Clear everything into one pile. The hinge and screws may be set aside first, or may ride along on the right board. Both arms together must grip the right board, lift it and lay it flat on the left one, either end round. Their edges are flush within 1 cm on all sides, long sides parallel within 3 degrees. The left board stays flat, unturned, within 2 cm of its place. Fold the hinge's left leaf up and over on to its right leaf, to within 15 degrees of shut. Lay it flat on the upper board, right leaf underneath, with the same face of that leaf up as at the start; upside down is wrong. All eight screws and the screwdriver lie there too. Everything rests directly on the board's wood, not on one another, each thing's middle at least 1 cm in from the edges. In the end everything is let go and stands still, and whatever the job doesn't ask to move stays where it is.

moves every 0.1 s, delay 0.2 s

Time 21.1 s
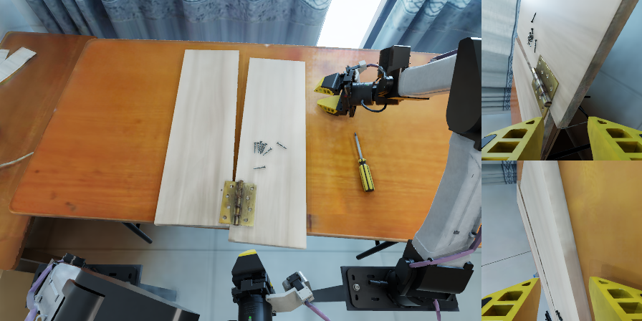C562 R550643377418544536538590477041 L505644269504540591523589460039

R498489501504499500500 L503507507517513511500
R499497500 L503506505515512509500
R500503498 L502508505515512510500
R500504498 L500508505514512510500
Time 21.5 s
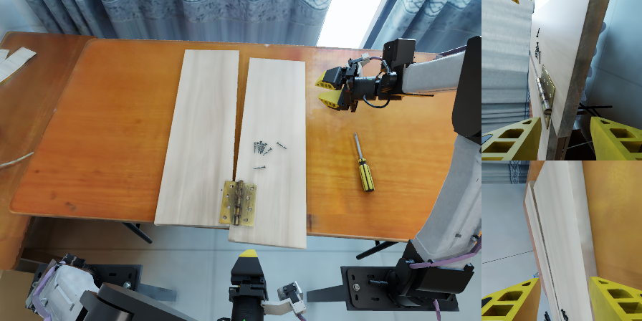C562 R549638377418542538538591482041 L504647271511530595513594469041

R500503499 L501507504514511509500
R500502499 L501507504514511509500
R500502499 L502508503514510509500
R500502499 L500506504511508508500
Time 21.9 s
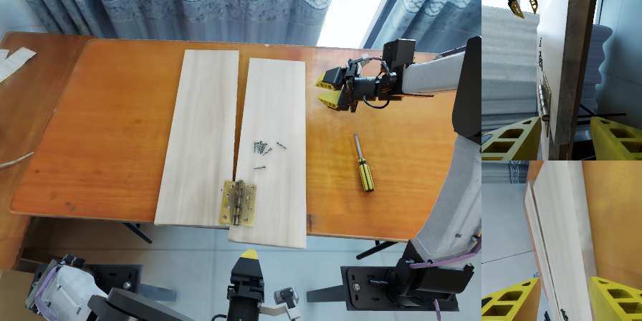C562 R549639377418542538538591482041 L504650271519522596505597477041

R500502499 L500503503509506507500
R500502499 L500500503507504505500
R500502499 L500498502507504505500
R500502499 L499498502507503505500
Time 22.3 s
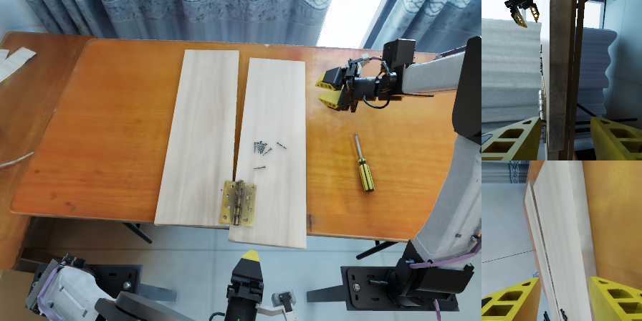C562 R549639377418542538539591483041 L505652271522519596501598481041

R500502499 L498498503506503505500
R500502499 L497499503505502504500
L497500502504501504500
R500502500 L499500501502501502500
